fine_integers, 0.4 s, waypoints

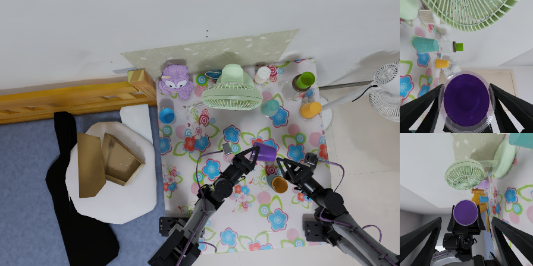R 292 -74 218, 69 72 -2, -1 -1 -100, 83. L 331 26 219, 74 -67 -1, 1 -1 100, 76. Camera 329 162 1057, 7 7 -99, 1 -100 -7
29174,-7442,21760,-14991,6086,-5924,8346,33136,2555,21866,14827,6594,6473,7650

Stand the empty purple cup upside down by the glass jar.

30918,-3981,21635,-15014,6116,-5898,8374,33074,2607,21691,14880,6595,6461,7500
